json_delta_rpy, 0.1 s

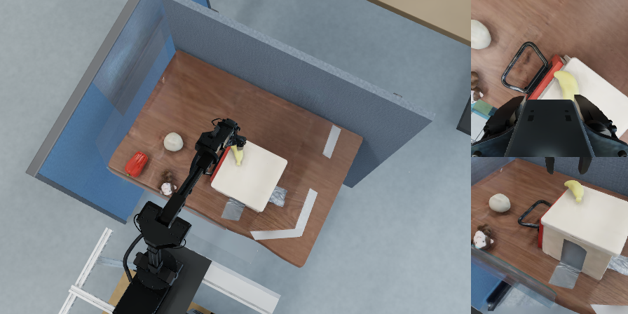R 341 1 163, 1 -1 -100, 62 -78 1, 52. Camera 67 -189 1522, 19 11 -98, 50 -87 0

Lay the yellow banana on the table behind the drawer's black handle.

{"arm": {"position": {"x": 2.4, "y": -3.6, "z": 0.0}, "rotation": {"roll": -0.1, "pitch": 0.1, "yaw": 1.2}}}
